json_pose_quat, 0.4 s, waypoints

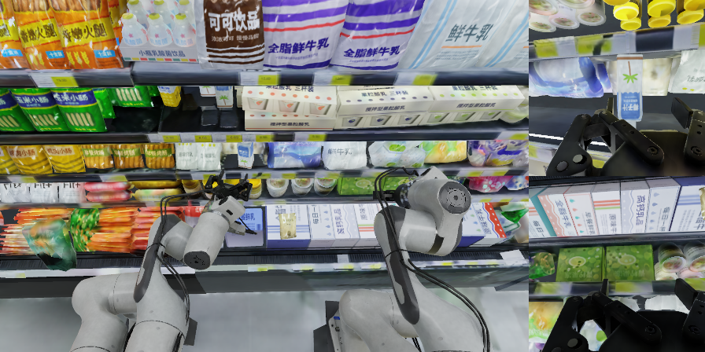R 350 -425 605, 48 -1 -88, -3 100 -2, 87. L 391 92 614, 95 -15 -28, 16 99 1, 78. Camera -134 -28 1462, 52 2 -85, 7 -100 2
{"right": {"position": [0.350, -0.425, 0.605], "rotation": [0.248, -0.017, 0.969, -0.008], "gripper": 0.087}, "left": {"position": [0.391, 0.092, 0.614], "rotation": [0.600, 0.068, 0.796, -0.042], "gripper": 0.078}}

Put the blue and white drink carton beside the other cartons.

{"left": {"position": [0.388, 0.090, 0.625], "rotation": [0.605, 0.068, 0.792, -0.049]}}
